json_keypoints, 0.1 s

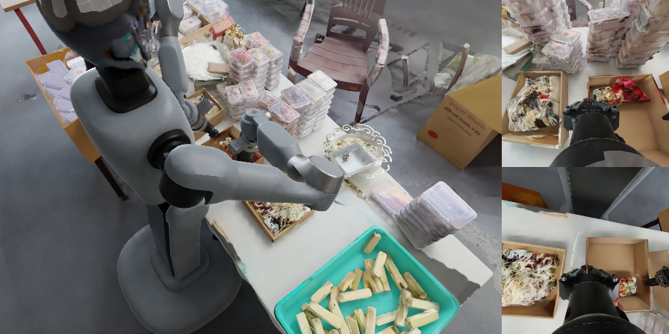R 270 4 61, -20 9 -98, -9 99 10, 6. L 308 215 62, 48 10 -87, 8 -99 -7, 6. Camera -106 -595 1220, 31 43 -84, 82 -58 1
{"right": {"points": [293.2, -6.1, 178.6, 270.7, -8.7, 60.0, 268.4, 17.2, 62.7]}, "left": {"points": [250.3, 203.7, 166.9, 309.1, 202.2, 61.4, 307.0, 228.5, 63.2]}}

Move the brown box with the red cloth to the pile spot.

{"right": {"points": [292.5, -5.5, 178.7, 270.8, -15.2, 59.4, 267.2, 24.6, 63.6]}, "left": {"points": [249.8, 204.3, 167.0, 308.9, 196.7, 61.2, 305.9, 235.1, 63.7]}}
